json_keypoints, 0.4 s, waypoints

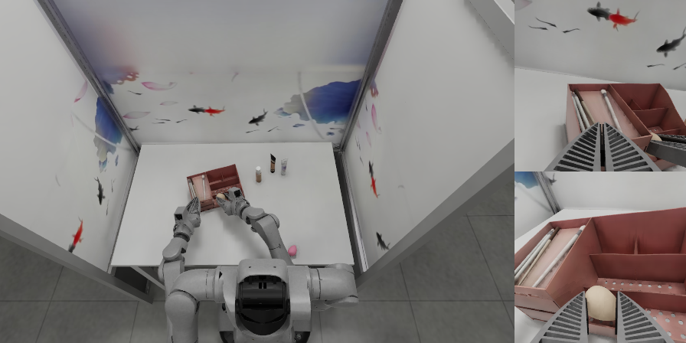R 504 206 64, 61 55 -57, 52 -82 -23, 37. L 462 318 119, 92 -8 -37, -3 -99 14, 2. Camera -183 -6 1360, 54 2 -84, 0 -100 -3
{"right": {"points": [430.9, 140.2, 132.0, 489.4, 229.6, 70.4, 519.1, 183.1, 57.3]}, "left": {"points": [350.9, 327.5, 163.8, 461.5, 306.9, 120.6, 462.1, 328.2, 117.5]}}

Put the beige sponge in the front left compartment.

{"right": {"points": [432.2, 141.9, 120.5, 492.8, 227.4, 56.9, 518.9, 185.8, 45.7]}, "left": {"points": [350.9, 327.3, 163.8, 461.5, 306.5, 120.6, 462.1, 328.2, 117.5]}}
